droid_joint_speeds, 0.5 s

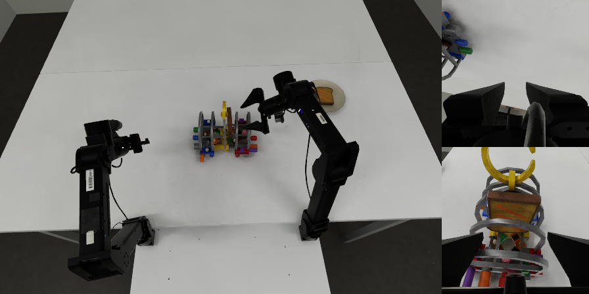R joints 12 108 102 -64 -51 111, 368 -75 161, 4 82 -57, 100 1 8, 88. L joints 12 60 66 -57 15 0, 271 305 174, 64 -15 -75, -1 98 -20, 32. Camera -170 9 908, 49 0 -87, -3 -100 -2

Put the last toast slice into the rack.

[-0.02, 0.00, 0.02, -0.05, -0.01, -0.04, 0.00, 0.00, 0.00, 0.00, 0.00, 0.00, 0.00, 0.63]
